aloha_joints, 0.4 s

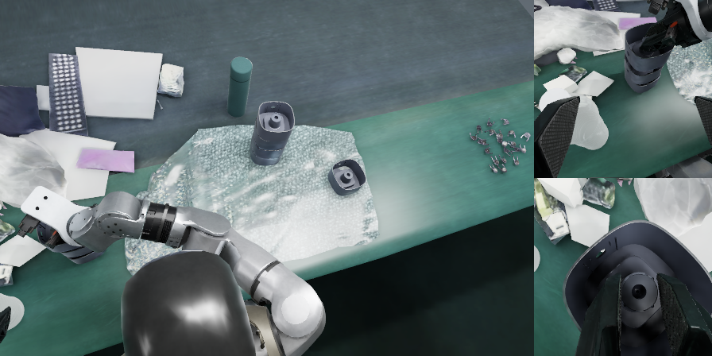R joints -91 13 41 42 77 58 -35, 307 194 148, 45 49 -74, 74 -67 1, 24. L joints 36 63 101 -37 -58 84 -63, 162 282 272, 76 -29 -58, -35 -94 1, 82. Camera 2 -4 865, 37 -26 -89, -32 -94 14
[0.637, 1.100, 1.771, -0.647, -1.007, 1.474, -1.101, 1.00, -1.584, 0.221, 0.714, 0.733, 1.343, 1.018, -0.618, 0.29]

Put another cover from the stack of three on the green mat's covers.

[0.637, 1.100, 1.771, -0.647, -1.007, 1.474, -1.101, 1.00, -1.526, 0.231, 0.774, 0.746, 1.288, 0.956, -0.570, 0.00]
